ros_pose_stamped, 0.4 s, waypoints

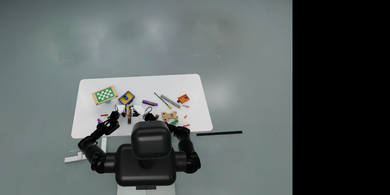R 423 137 80, 0 97 -25, 100 0 0, 42, tips -45 116 186, -46 178 203, -49 123 148, -68 130 138, -88 137 128. L 447 170 16, 3 -52 -86, 100 4 1, 12, tips 36 117 189, 39 166 199, 43 125 148, 65 130 140, 85 134 133. Camera -90 -7 1309, 47 0 -88, -1 -100 0
right_pose: {position: {x: 0.4229, y: 0.1366, z: 0.0801}, orientation: {x: -0.562, y: -0.558, z: -0.431, w: 0.433}}
right_gripper: {position: 0.0423}
right_thumb: {thumb_x: -0.0447, thumb_y: 0.1162, thumb_z: 0.1862}
right_index: {index_x: -0.0458, index_y: 0.1779, index_z: 0.2031}
right_middle: {middle_x: -0.0492, middle_y: 0.1234, middle_z: 0.1485}
right_ring: {ring_x: -0.0683, ring_y: 0.1300, ring_z: 0.1377}
right_little: {little_x: -0.0875, little_y: 0.1368, little_z: 0.1278}
left_pose: {position: {x: 0.4465, y: 0.1698, z: 0.0164}, orientation: {x: 0.667, y: 0.695, z: -0.183, w: 0.197}}
left_gripper: {position: 0.0116}
left_thumb: {thumb_x: 0.0364, thumb_y: 0.1167, thumb_z: 0.1886}
left_index: {index_x: 0.0391, index_y: 0.1665, index_z: 0.1992}
left_middle: {middle_x: 0.0433, middle_y: 0.1250, middle_z: 0.1476}
left_ring: {ring_x: 0.0646, ring_y: 0.1302, ring_z: 0.1405}
left_little: {little_x: 0.0854, little_y: 0.1342, little_z: 0.1330}

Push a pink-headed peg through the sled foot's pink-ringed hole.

right_gripper: {position: 0.0000}
right_thumb: {thumb_x: -0.0447, thumb_y: 0.1161, thumb_z: 0.1862}
left_pose: {position: {x: 0.4459, y: 0.1643, z: 0.0163}, orientation: {x: 0.669, y: 0.693, z: -0.184, w: 0.196}}
left_gripper: {position: 0.0039}
left_index: {index_x: 0.0391, index_y: 0.1670, index_z: 0.1993}
